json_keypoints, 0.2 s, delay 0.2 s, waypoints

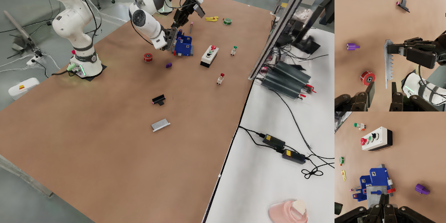R 442 -245 207, 17 69 -70, 0 -71 -70, 3. L 416 -160 270, -33 -59 -74, -18 -73 66, 31. Camera 859 -1163 863, -24 55 -80, 88 47 6
{"right": {"points": [421.5, -327.6, 291.9, 441.8, -236.4, 215.7, 441.7, -253.1, 199.3]}, "left": {"points": [455.9, -88.8, 357.9, 411.9, -178.4, 286.5, 420.9, -141.0, 252.5]}}

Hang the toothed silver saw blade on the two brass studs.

{"right": {"points": [425.5, -324.8, 297.4, 447.0, -232.5, 223.0, 447.2, -246.4, 208.6]}, "left": {"points": [456.9, -87.6, 356.5, 412.6, -178.0, 286.3, 421.5, -141.3, 252.0]}}
